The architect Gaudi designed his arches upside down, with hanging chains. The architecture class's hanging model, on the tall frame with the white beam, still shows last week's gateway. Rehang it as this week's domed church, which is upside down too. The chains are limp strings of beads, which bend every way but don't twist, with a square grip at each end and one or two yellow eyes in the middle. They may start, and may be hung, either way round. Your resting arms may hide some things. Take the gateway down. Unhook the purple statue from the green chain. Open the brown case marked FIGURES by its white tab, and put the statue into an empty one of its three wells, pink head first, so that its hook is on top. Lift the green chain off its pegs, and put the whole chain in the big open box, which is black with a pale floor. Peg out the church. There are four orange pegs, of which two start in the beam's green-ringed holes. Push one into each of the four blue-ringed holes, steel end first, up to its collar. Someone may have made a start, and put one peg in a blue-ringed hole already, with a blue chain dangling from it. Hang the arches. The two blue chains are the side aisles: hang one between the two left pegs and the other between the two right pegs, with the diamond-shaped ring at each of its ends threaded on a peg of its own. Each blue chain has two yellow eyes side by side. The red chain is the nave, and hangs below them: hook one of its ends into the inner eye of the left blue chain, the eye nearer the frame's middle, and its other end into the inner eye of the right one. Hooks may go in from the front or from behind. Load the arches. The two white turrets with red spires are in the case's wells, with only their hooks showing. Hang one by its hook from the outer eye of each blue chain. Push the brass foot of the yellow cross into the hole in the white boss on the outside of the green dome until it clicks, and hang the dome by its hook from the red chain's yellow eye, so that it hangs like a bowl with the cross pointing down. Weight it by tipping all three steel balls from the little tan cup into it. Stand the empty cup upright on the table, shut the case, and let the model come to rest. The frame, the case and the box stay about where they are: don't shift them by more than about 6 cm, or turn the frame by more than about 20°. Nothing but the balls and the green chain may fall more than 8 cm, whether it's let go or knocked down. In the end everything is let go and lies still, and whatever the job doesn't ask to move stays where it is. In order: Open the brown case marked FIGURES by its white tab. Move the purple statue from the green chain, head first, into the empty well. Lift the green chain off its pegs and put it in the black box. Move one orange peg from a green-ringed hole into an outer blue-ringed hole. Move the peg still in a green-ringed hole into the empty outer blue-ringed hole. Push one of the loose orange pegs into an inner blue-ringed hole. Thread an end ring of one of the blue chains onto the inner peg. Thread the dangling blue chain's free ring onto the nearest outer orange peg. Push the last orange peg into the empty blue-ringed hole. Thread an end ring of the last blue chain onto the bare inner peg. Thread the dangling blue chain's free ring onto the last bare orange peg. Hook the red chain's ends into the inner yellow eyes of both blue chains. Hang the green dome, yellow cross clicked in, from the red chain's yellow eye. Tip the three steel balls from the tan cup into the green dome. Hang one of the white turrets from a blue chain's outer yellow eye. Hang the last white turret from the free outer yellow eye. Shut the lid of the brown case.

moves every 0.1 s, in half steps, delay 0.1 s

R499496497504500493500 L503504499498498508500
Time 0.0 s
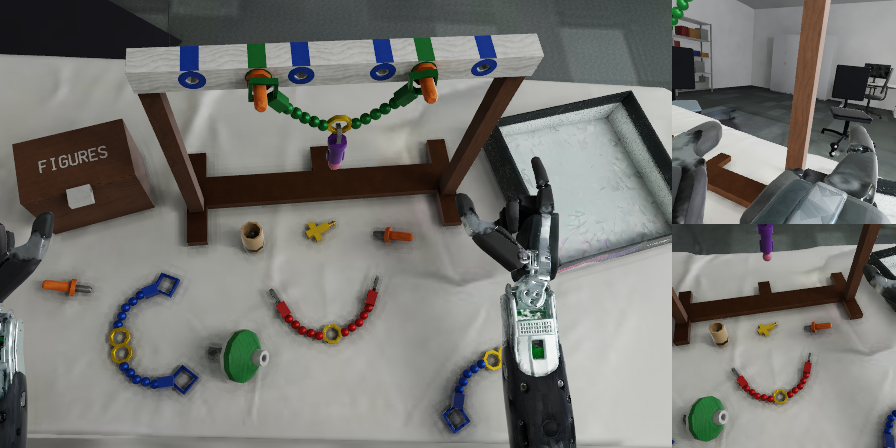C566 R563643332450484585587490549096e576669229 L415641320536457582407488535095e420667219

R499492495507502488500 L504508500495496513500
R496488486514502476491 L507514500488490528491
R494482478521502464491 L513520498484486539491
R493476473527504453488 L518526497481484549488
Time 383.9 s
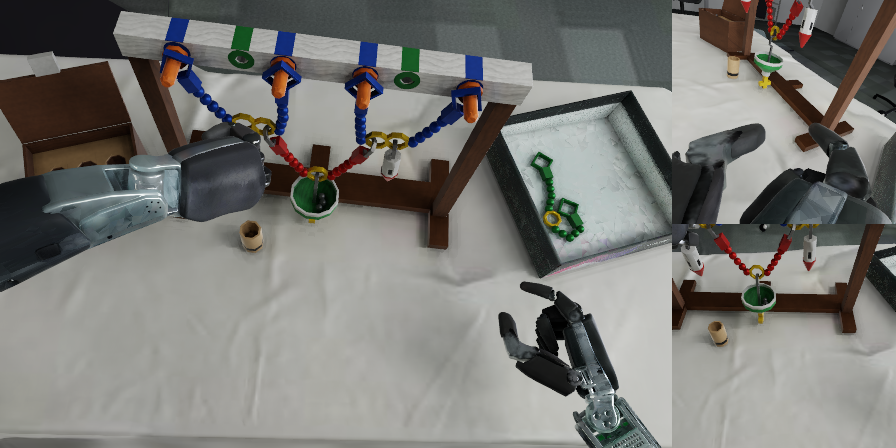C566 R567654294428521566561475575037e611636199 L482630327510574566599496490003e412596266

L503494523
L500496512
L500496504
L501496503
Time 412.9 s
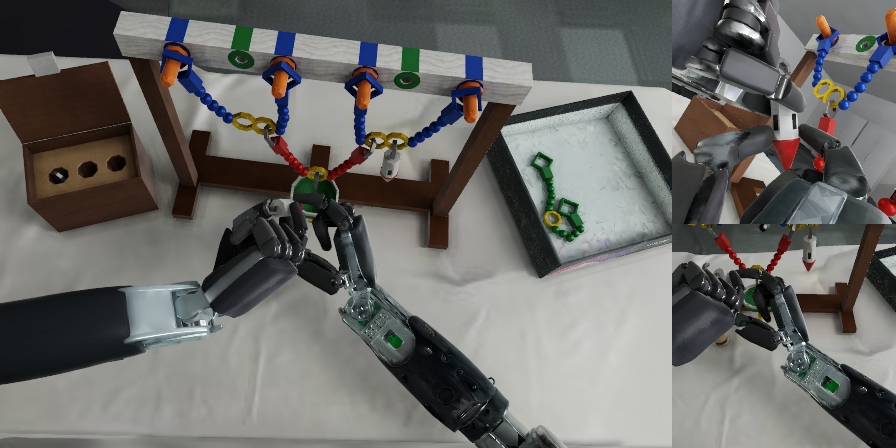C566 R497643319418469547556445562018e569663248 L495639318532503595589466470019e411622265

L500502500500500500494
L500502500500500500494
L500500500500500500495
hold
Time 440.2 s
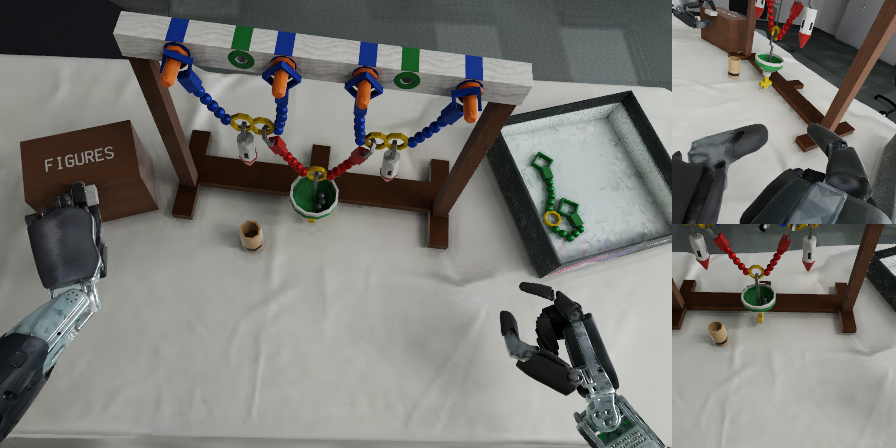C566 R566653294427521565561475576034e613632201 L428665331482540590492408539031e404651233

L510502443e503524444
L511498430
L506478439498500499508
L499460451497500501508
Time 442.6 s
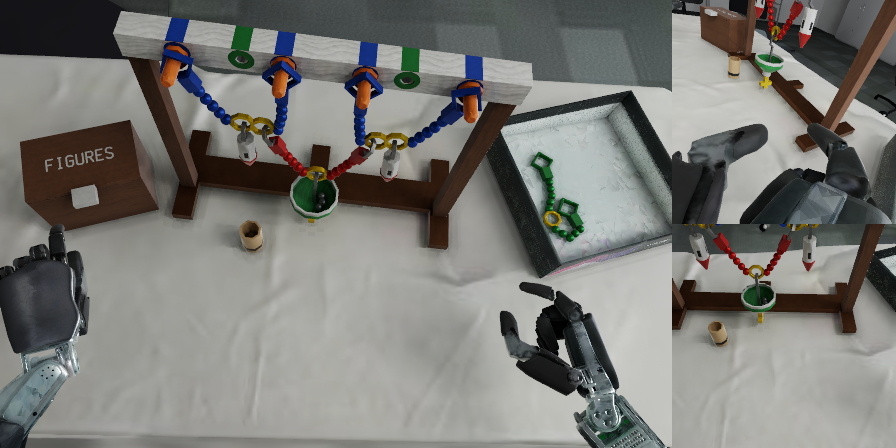C566 R566653294427521565561475576034e613632201 L429655311482540590493408539034e402654215

hold
hold
hold
hold
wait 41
done
